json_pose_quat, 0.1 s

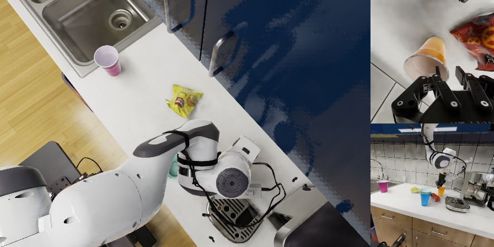R 665 -218 115, 36 14 -92, -76 62 -20, 36. Camera 446 -221 1029, 17 20 -96, 75 -66 0
{"arm": {"position": [0.665, -0.218, 0.115], "rotation": [0.198, -0.438, 0.877, -0.016], "gripper": 0.036}}

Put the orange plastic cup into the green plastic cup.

{"arm": {"position": [0.668, -0.216, 0.114], "rotation": [0.197, -0.440, 0.876, -0.019]}}
